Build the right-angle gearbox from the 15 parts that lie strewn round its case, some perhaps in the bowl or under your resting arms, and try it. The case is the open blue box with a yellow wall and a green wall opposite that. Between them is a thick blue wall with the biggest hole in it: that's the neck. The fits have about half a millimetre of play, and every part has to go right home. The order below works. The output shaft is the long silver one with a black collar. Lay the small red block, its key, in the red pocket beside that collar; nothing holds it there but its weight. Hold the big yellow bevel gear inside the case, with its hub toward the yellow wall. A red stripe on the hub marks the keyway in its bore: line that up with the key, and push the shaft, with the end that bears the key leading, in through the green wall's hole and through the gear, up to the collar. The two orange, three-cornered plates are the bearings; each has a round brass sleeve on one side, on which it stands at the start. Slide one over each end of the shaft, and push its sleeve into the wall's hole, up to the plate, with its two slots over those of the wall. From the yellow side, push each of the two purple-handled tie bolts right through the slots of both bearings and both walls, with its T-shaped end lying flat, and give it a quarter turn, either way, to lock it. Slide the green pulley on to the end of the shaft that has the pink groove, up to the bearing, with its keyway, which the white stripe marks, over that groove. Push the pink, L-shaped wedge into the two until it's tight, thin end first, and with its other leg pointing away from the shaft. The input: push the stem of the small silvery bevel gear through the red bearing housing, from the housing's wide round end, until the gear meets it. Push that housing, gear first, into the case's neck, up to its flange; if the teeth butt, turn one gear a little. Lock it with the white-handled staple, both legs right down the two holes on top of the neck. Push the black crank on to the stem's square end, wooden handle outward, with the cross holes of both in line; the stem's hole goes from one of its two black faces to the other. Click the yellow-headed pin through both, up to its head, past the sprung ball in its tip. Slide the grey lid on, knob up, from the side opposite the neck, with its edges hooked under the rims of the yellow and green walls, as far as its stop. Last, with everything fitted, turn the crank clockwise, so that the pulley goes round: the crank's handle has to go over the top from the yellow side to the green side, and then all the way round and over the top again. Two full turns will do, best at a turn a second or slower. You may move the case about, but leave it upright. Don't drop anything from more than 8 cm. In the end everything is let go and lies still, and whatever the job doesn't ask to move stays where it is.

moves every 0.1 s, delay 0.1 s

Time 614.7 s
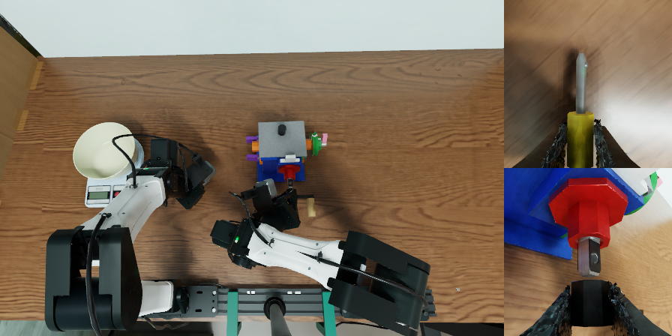C571 R519675296544547577570429503024 L455696304521596520571499430013

L500504499
L500502499
hold
hold
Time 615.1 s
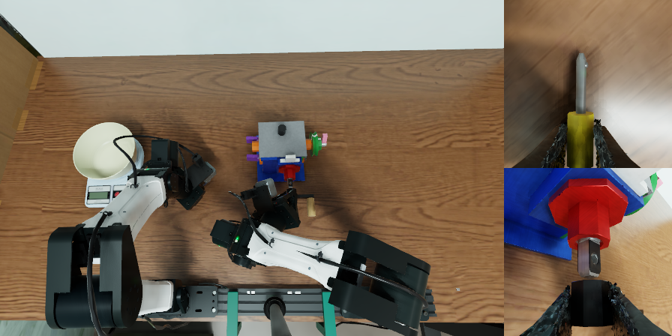C571 R519675296544547577570428504024 L455696304521596520571499430013

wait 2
R500501501 L500501500499500499506
R500501502 L500502500
R501501503 L500501500500500500514
R501500503 L500500501500500500509
R501500503 L499500501500499500518
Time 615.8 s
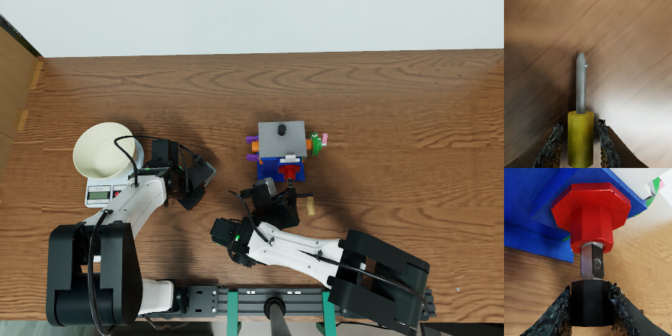C571 R519675297544547577570429503024 L456697304522596519571498430021

R501500503 L499500501501499500512
R501500503 L499499501501499500506
R501500503
R500500505
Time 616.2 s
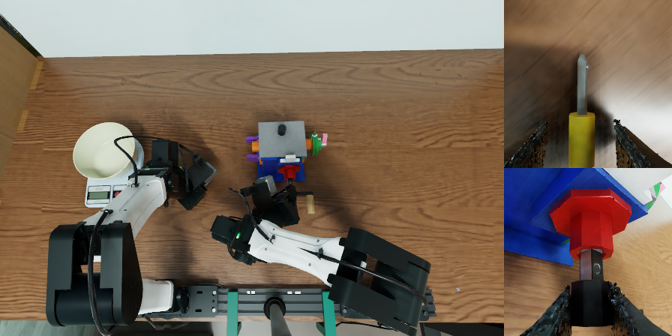C571 R519675298544546577570429503024 L456697304522596520571498430036

R500500507
R501500506
R501501506
R501501506
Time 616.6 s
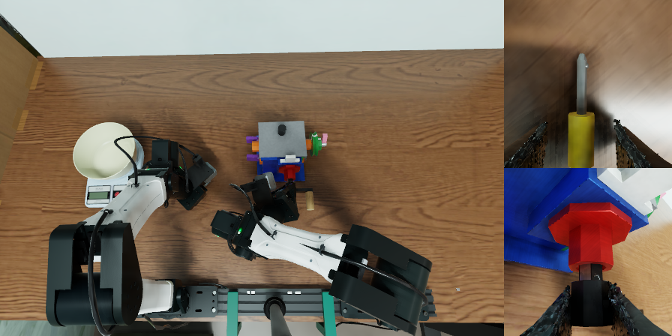C571 R519675301543546577570429503024 L456697304522596519571498430036

R501501506
R501501506
R501501507
R501501506
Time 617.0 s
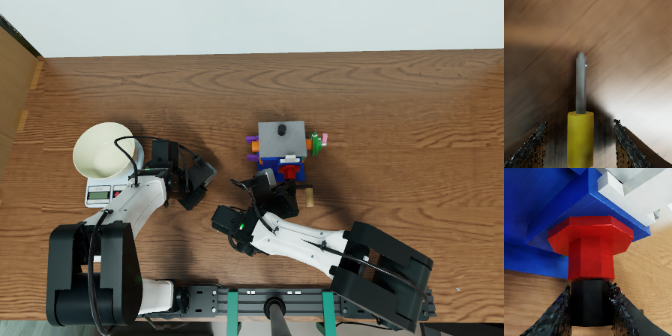C571 R519675302543546577570429503024 L456697304522596519571498430036

R500500500500500500490 L500500500
R500500500500500500490
R500500500
R500499499
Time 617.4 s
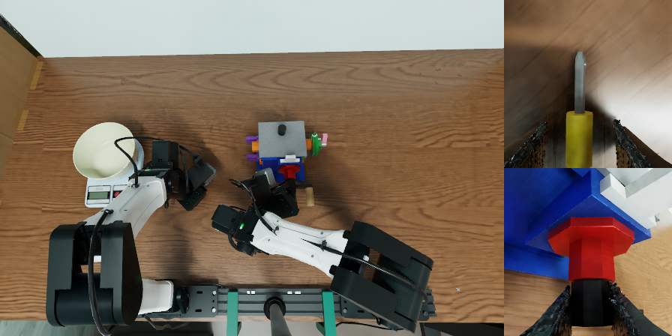C571 R519675303543546577569428504024 L456698303522596519572498430036

R500499498
R500498497
R500498497
R500498498
R500499498
R500498499 L500499500502500498500
R500497500502501501490 L499497500504500496500
R501496501502501498490 L500495499508501491500
R500495503503502495490 L499493499511501488500
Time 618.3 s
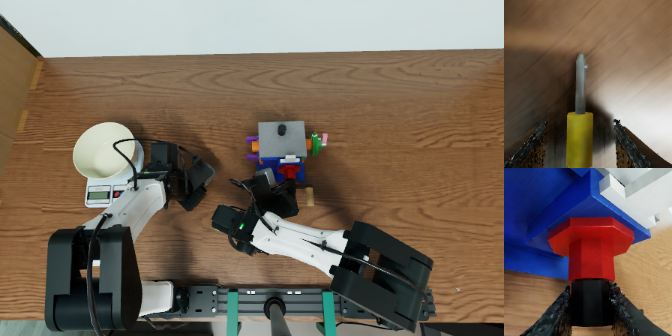C571 R519675303544546577569428504024 L455697304524594525572500431036

R500495503504501490490 L501493497512502486500
R499496502505501486490 L503494496512503485500
R499496502505500487490 L505496496513504484505
R499496503506500490490 L505497496513505484500
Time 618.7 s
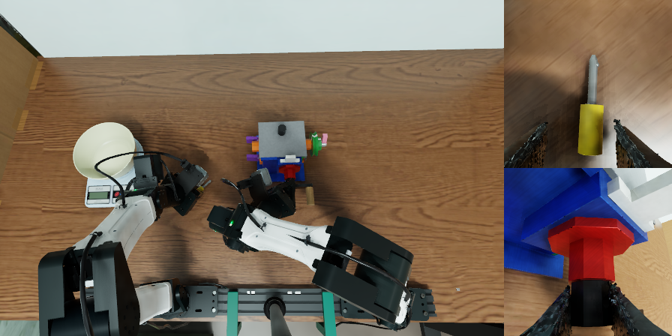C571 R519675303550541576559420504024 L454695304534586538574501432037

R500495503505500502490 L506497495513505483500
R500495503504500511490 L506496495514505483500
R502494502503500517490 L507497495512505485500
R503494501502500520490 L508498495508505487500
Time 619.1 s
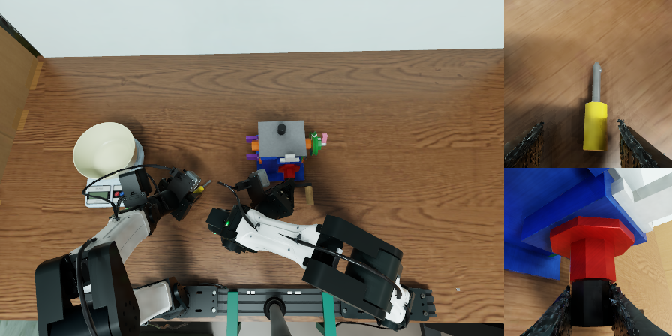C571 R518675303549539578560420502024 L453694304545573551574502432040

R504494500500501520490 L508501495504504491500
R505494500499501520490 L506502496501503494500
R505494500499500521490 L504502496499503496500
R505494500499500521490 L502503497499502497500
